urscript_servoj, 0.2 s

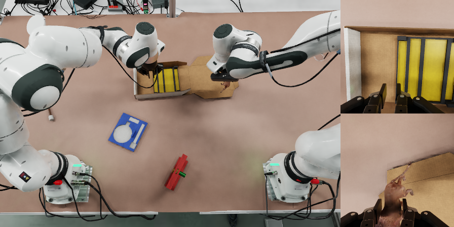R joints -25 31 63 -122 -46 115 -102, 437 -280 110, -5 -30 -95, 20 93 -30, 39. L joints -40 27 -2 -111 6 138 -53, 472 125 95, 0 3 -100, 12 -99 -3, 21. Camera -91 14 1037, 34 1 -94, 0 -100 -1
servoj([-0.4315, 0.5490, 1.0966, -2.1372, -0.8003, 2.0042, -1.7743]) # right
rq_move(144) # right
servoj([-0.7043, 0.4735, -0.0352, -1.9297, 0.1074, 2.4083, -0.9260]) # left
rq_move(195) # left

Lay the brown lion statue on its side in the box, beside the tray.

servoj([-0.3947, 0.5830, 1.1082, -2.0933, -0.7842, 2.0434, -1.7830]) # right
rq_move(255) # right
servoj([-0.6649, 0.3585, -0.0395, -2.1053, 0.0806, 2.4854, -0.8922]) # left
rq_move(196) # left
